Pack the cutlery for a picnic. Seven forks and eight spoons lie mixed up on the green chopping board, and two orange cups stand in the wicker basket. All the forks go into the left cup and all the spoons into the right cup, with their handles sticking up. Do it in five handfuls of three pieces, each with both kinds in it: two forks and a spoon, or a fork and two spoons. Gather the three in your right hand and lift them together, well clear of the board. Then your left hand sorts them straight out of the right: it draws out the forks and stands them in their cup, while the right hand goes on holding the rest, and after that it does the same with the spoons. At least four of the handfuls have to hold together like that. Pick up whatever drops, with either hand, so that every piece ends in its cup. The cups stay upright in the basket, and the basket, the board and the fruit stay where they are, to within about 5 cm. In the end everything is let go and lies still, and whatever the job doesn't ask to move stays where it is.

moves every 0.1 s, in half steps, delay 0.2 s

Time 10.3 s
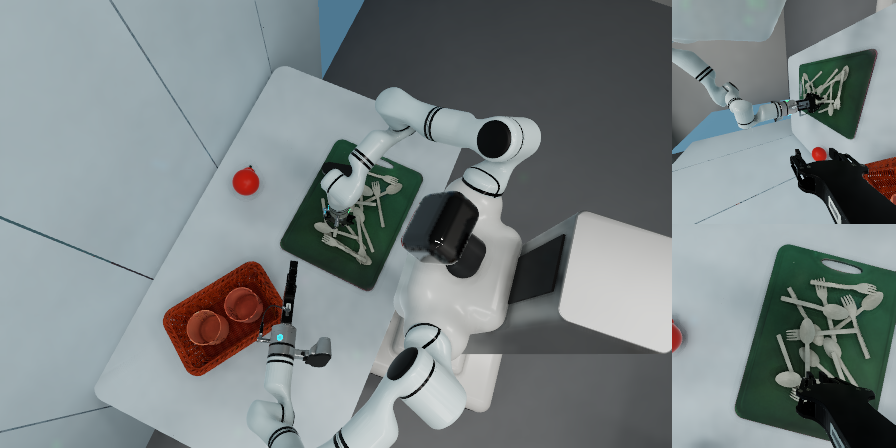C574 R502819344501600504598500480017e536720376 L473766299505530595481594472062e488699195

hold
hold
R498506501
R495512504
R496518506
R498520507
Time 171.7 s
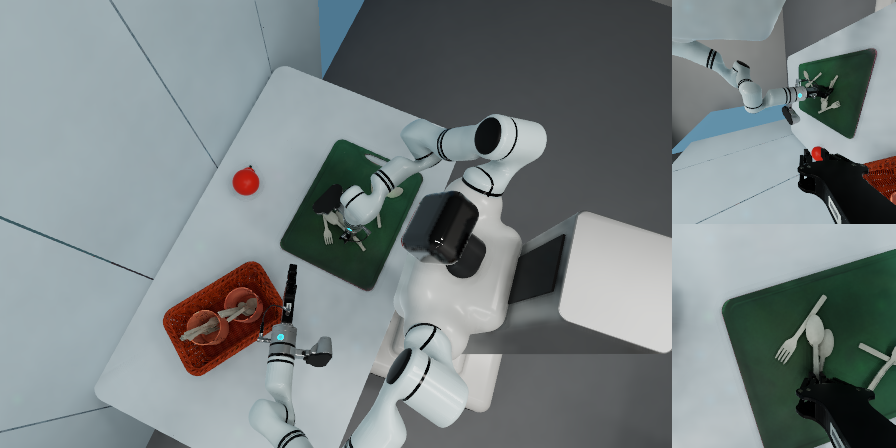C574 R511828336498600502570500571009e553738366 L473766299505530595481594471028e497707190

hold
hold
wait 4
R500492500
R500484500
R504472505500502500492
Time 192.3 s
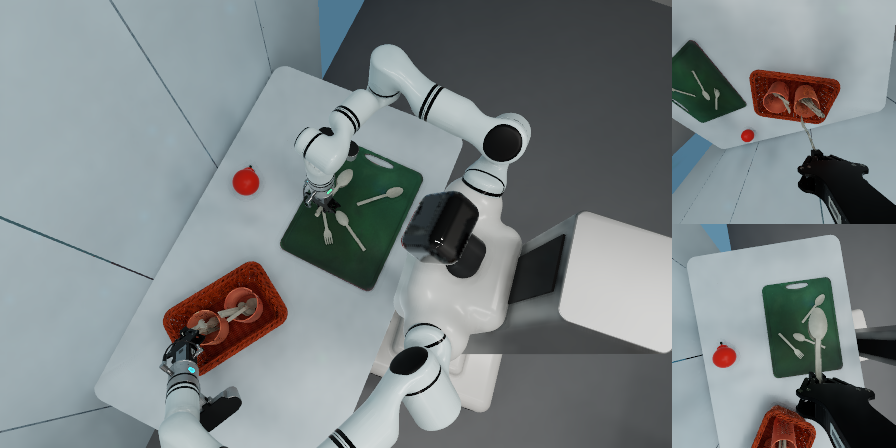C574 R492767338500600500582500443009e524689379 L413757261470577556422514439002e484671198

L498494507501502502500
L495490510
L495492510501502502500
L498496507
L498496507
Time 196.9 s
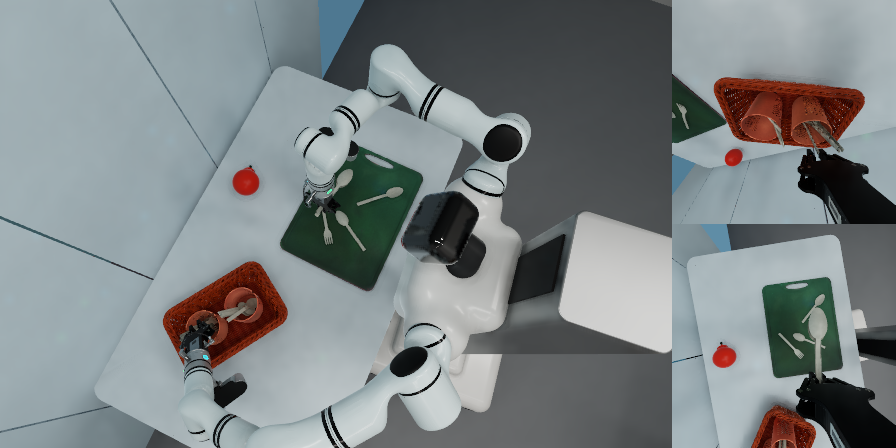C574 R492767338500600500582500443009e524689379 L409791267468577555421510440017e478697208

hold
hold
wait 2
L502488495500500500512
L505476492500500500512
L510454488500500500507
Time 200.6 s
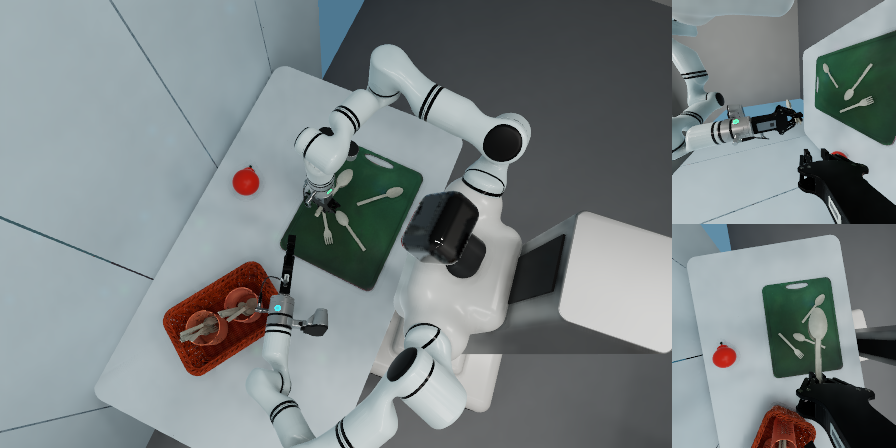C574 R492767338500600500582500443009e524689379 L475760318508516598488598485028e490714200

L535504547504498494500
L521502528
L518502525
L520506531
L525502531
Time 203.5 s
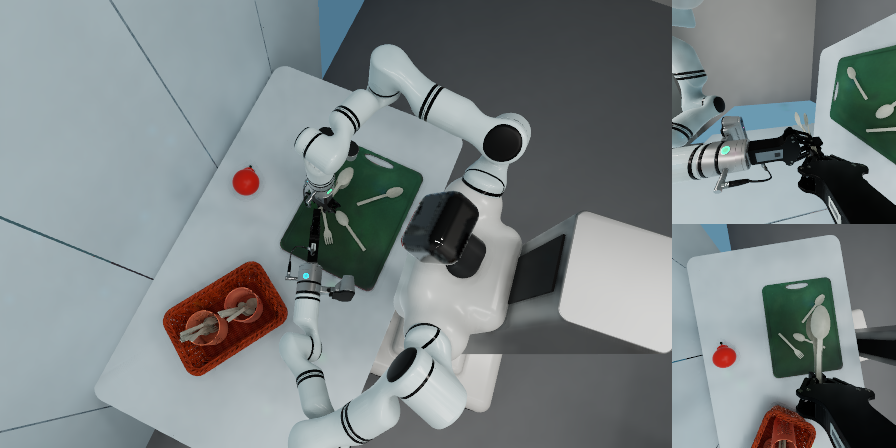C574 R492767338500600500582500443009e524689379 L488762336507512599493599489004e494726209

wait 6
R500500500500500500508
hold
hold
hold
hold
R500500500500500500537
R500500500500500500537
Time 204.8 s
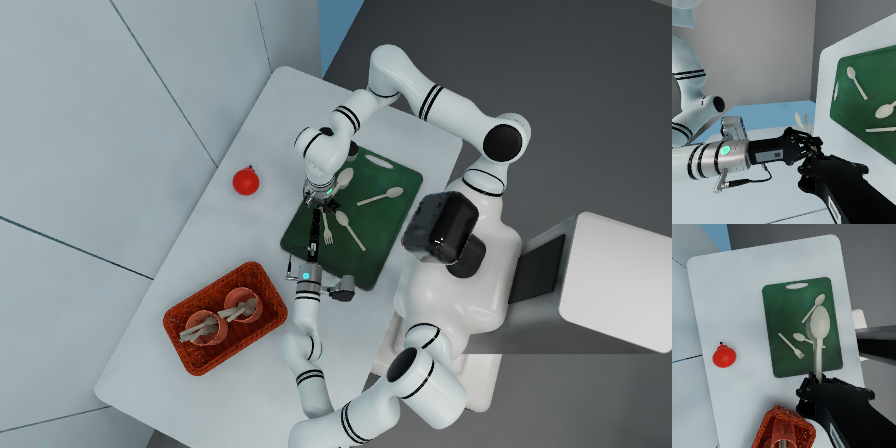C574 R492768338500600500582500443009e524689379 L488762336507512599493599489004e494726209

R501498497500500500525 L496504500
R501498497500500500507 L495506498
L495506498
L497504499
hold
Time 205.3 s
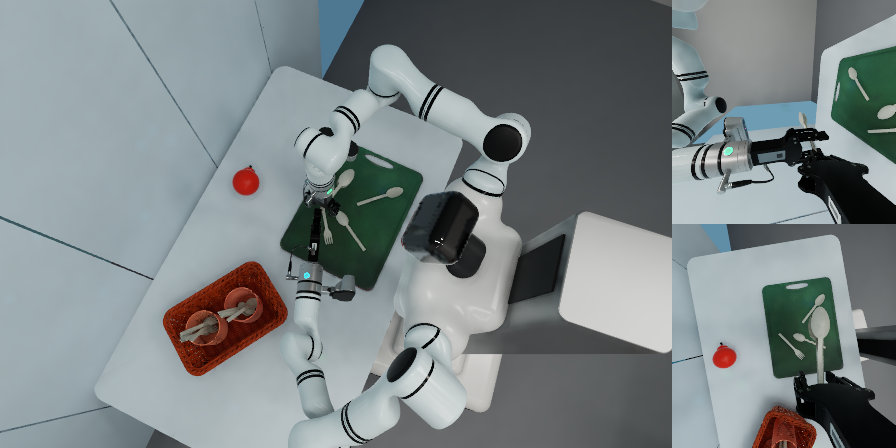C574 R492768338500600500582500443045e524690379 L488761336508511599493599490003e494726209

R503500503 L495502493
R505500507 L492502490
R511500519 L483506477499500503499
R516500526 L477504468
R518500532 L471504457496502506499
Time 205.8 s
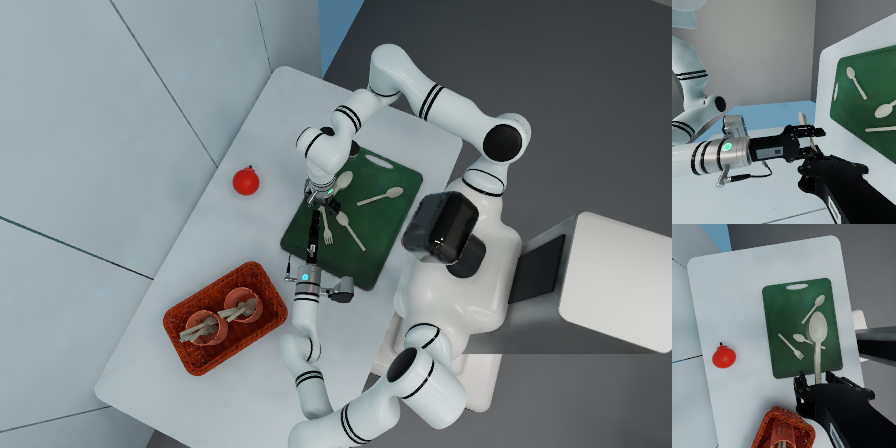C574 R493768339500600500583500444045e525690380 L487762334508511599493599489003e494724207

R518500530 L470502454493504509499
R518500530 L465500451490506512499
R517500528 L465498451488506513499
R512506515500496500471 L468494454485508516499
R508514504499492498471 L473490461484510519499
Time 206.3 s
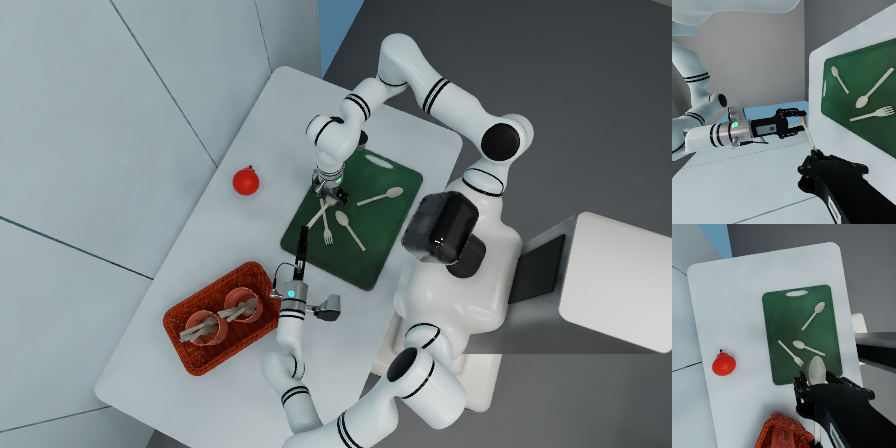C574 R497768346500600500583500444045e529690386 L478762322509518598485597483003e490715203

R511530496499486498482 L474482469479512525499
R516542492500482500500 L475480473476512528499
R520550486498478501500 L472478476475512531499
R522552483497474499500 L472480476475512531499
R522552485497474499500 L470476477476514533499
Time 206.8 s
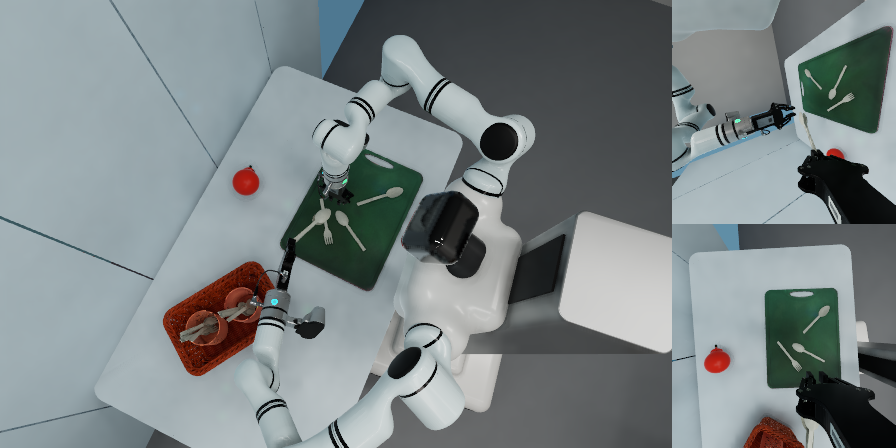C574 R500775345500600500590500456017e532694387 L472758315512539591463587468003e483696200

R522552483498476501500 L470476477475514531499
R522552485498476501500 L465480475478512527499
R522552483497474499500 L462484472482510526499
R522552485497476499500 L459492466484508521499
R522552483497476499500 L454494464485508518499
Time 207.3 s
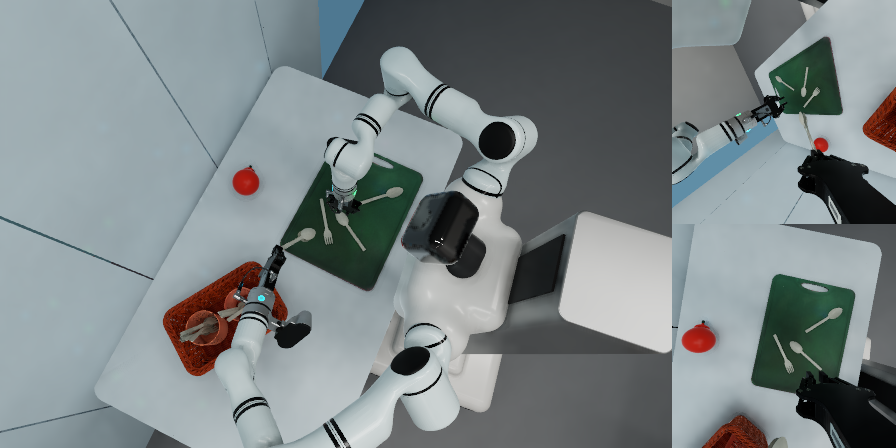C574 R506789341500600499598500480017e533702386 L464754308509559581440568458003e480677203

R522552485499476498500 L452498463485508518499
R520552484498476501500 L454498464487506516499
R520552484498476501500 L454498462487506516499
R522552485497476499500 L454498462487508516499
R520552484497476499500 L454498462487508516499
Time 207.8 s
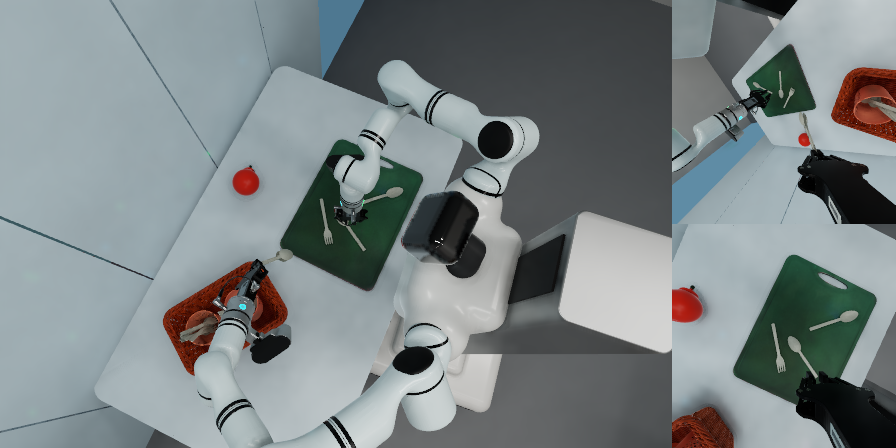C574 R511802338500600498600500503017e535709384 L452753298504569572429553454003e480669205

R520552486498476501500 L454500462487506516499
R518548485498476501500 L454500462487506516499
R518544487499476498500 L454500462487508516499
R514534491500476500500 L456498463487508516499
R508524493498480501500 L463500469488506513499
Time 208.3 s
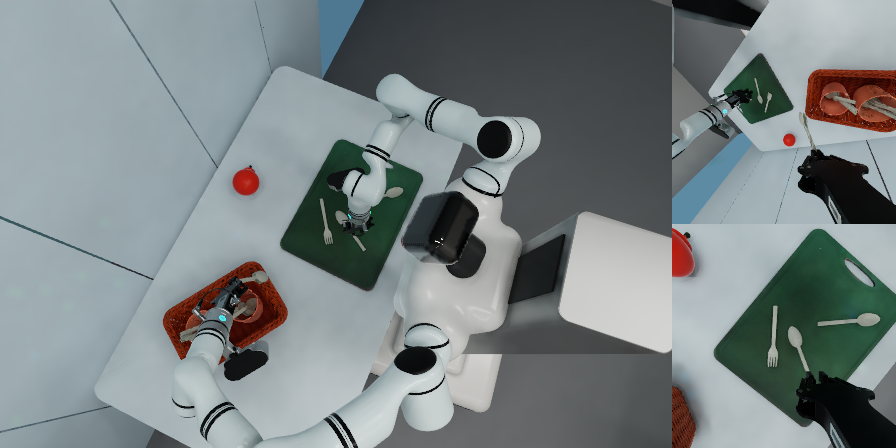C574 R516814334502600497596499527017e536715382 L439753288498577563419536454003e480666207

R503514497498486501500e509516496 L473500478491504510499
R504512499500488500500e509514496 L478500482493504509499
R506512500499490498500 L480500482494504507499
R504510500499490498500 L478498482494502507499
R503508501500492500500 L485500489495502504499
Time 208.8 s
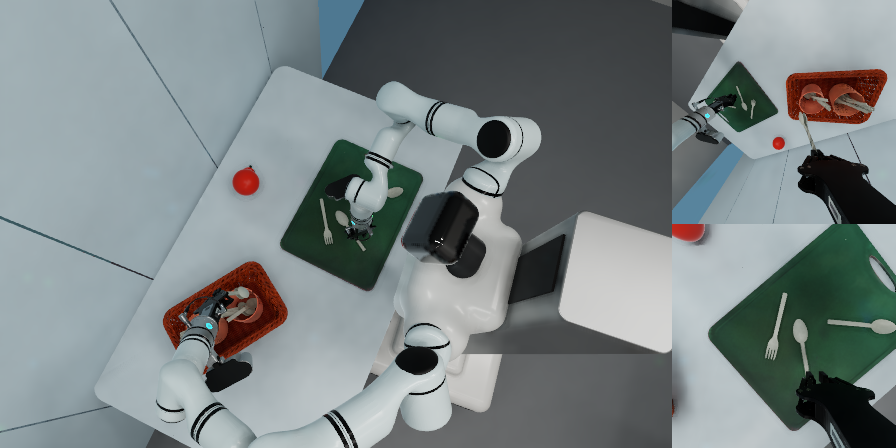C574 R517818333502600496591500542017e537717380 L431753282493582557415525454003e479665209

R502506499500494500500 L490500491497502503499
R502506499500492500500 L493502492497502503499
R503508501500488500500 L493502492497502503499
R502510499500488500500e509514496 L490500491497502503499e499508496
R502508499500490500500e509516496 L491500493497502503499e499508496
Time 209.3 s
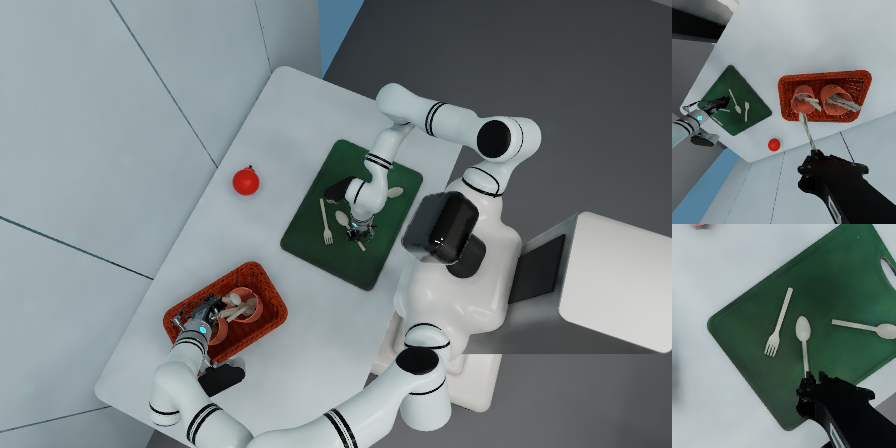C574 R518820332503600496587500550017e537718380 L428753280491583555413521455003e479665209

R506508500500492500500 L497506493
R503508501500492500500 L500504496
R502506499
hold
hold
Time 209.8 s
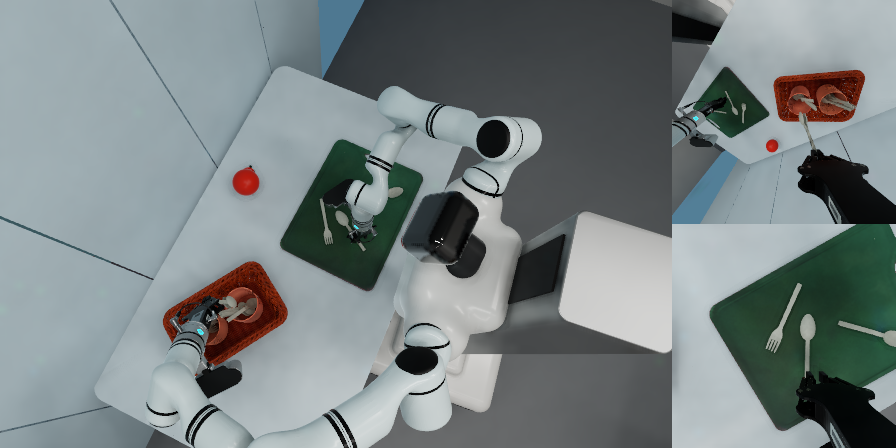C574 R518822332503600495583500556017e538720379 L427752279490583554413519455003e479666209

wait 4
L503512501
L503524503
L508542505
L511556507
L515562505
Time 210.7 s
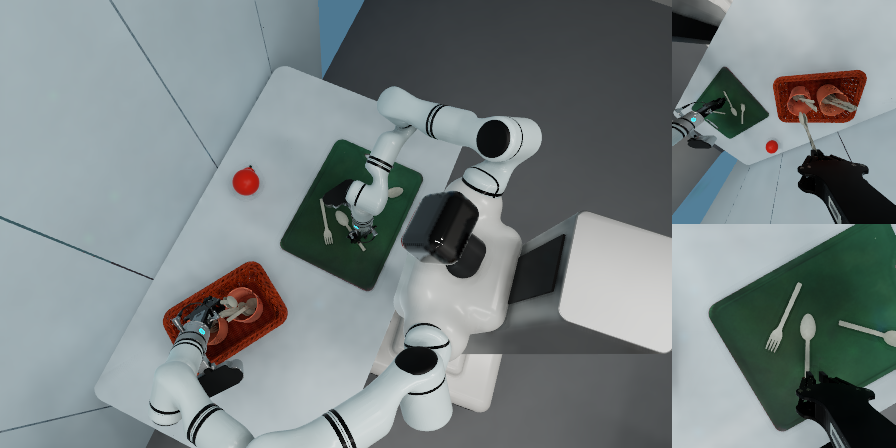C574 R518822332503600496583500556017e538720379 L427757279490583554412518455003e478668209

L513560506
R496504501e509512496 L513560506
R493510503e509514495 L514560508
R493520503 L515560507
R490522502 L513556506
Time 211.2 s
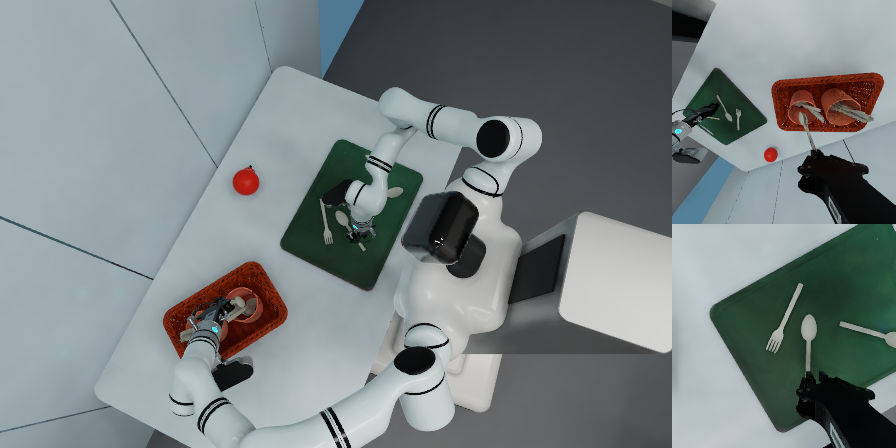C574 R518823332503600496583500556017e539721378 L430772281490583554412518455003e476676209

R494514500 L508536504
R497510499 L505528502
R497510499 L503528503
R498510501 L507530502
R500508500 L504526500
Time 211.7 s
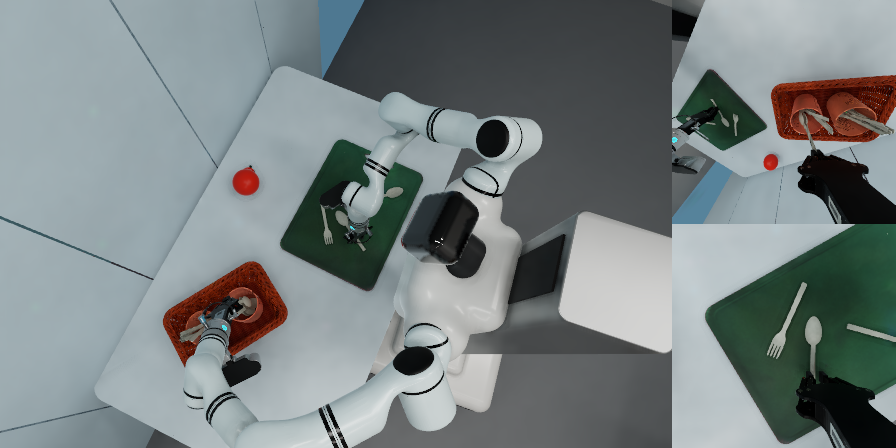C574 R516827333503600496583500556017e539723377 L432782282490583554412519456003e475682210

R502506499 L502518499
R499504498 L502514499
L502512499
R500502500e507510497 L502514499
R500502500e509510496 L502514499
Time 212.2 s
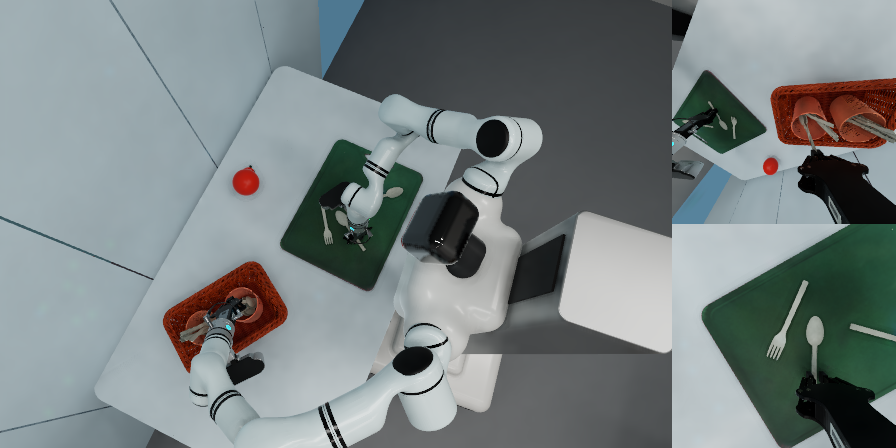C574 R516828333503600496583500556017e539724376 L433786283490583554412519456003e475685211

R502504499 L502512499
R498502501500502500493 L500508500500500500516e502512495
R498500501500500500493 L499504498498500501516e502510495
L501502497497500499511
hold
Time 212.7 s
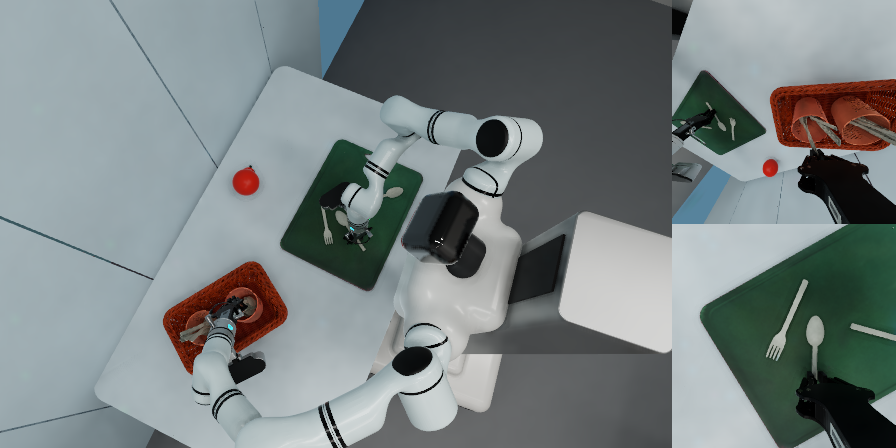C574 R516829333503600496583500556012e540725376 L433788283490584554413518455015e475687211

hold
hold
hold
R500502500
R500504500
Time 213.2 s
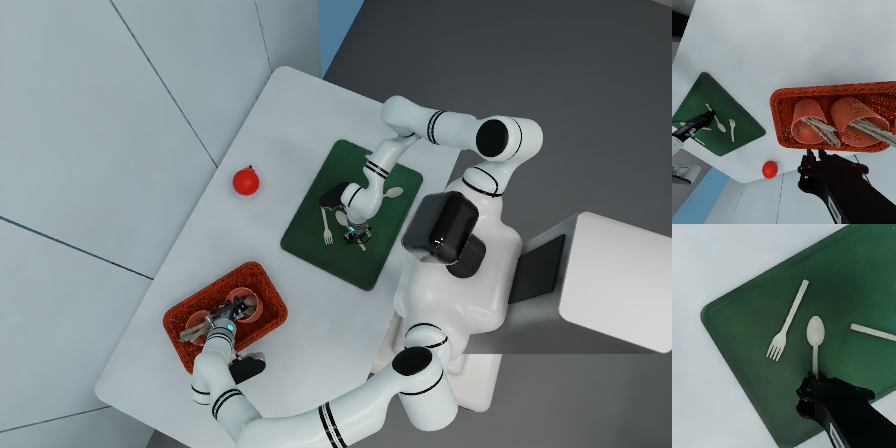C574 R516829333503600496583500556011e540725376 L433788283491584553412519455017e475688211

R499504498500500500489
R499502498500500500489
R500500500500500500492
R500500500500500500492
R502500499500500500492
R502500499
R500500500
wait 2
L501490497500500500512
L502482493500500500512
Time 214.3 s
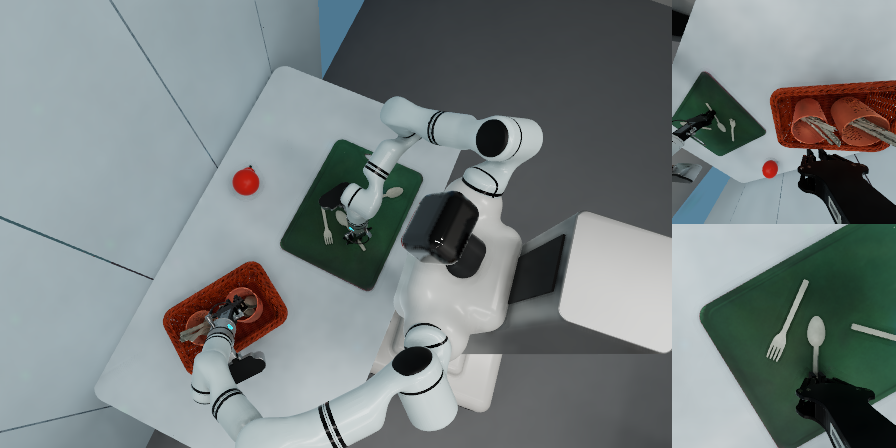C574 R516829333503600496583500556009e540725376 L433788283491584553412519455017e475687210

R500492500 L502462489501500502507
R500482500 L506448487
R500470506500504500492 L509450496
R501462515500510500492 L518458508
R508472533504520500492 L527468522502498499500
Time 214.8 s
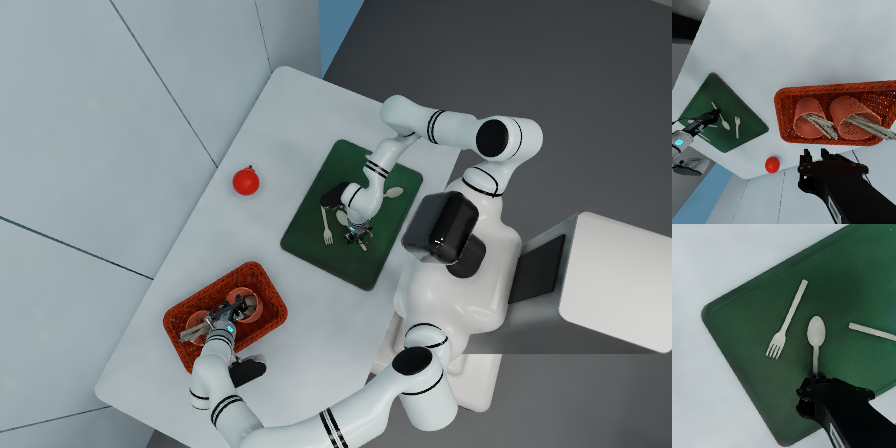C574 R516826333503600495584500555009e541724377 L435779281491584554413519455028e476681208

R515484546504528500492 L529476525503498497500
R520492554504532499492 L533484524509494490500
R520496559506536498492 L534486522515490484500
R521500561506538498492 L537492514519486476500
R522500558504538499492 L540494511522486473500
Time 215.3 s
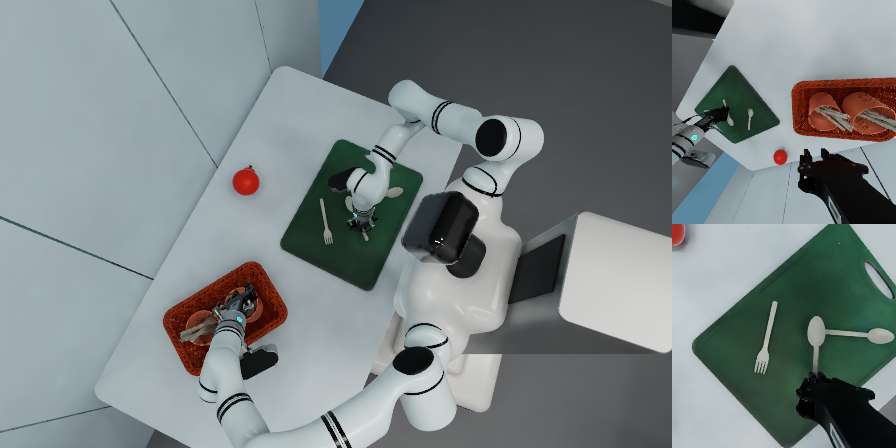C574 R520822343503600498595498532009e547722385 L443773288494580559416528453028e478677206

R521500556504538499492 L540496509522486473500
R520500552506538498492 L539496507522484473500
R515500541506538498492 L540496509522484473500
R512498532504536499492 L540496509521484471500
R509498524504536499492 L540494511521484471500
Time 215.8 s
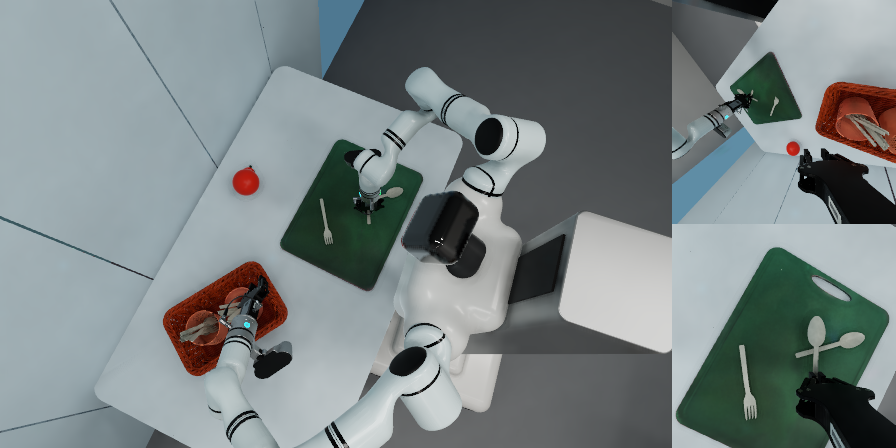C574 R525822355504600500600496497009e555721390 L454770292503567574433556452028e482685199

R508500522506536498492 L538494511522486473500
R507500519504534499492 L541494512522486473500
R506500517504534499492 L538494511522484473500
R506500515504524499492 L538494511521486475500
R504500509502512499492 L534494511519488476500
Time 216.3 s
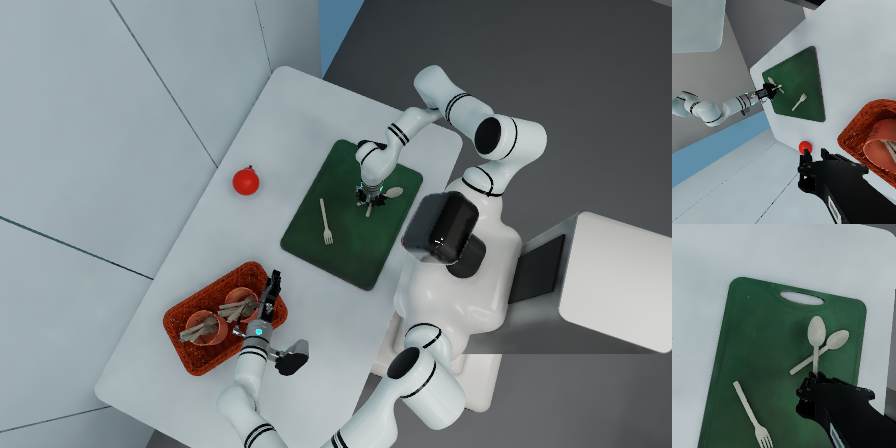C574 R527822360506600502593495465009e559722391 L463768296507550587455579458028e488695194

R502500506502508499492 L524494508515490482500
R500500506502532499492 L517496504512492487500
R499500503503548501492 L517496504510492488500
R503502501504544500492 L514498503507494489500
R504500499503536501492 L512498504507496491500
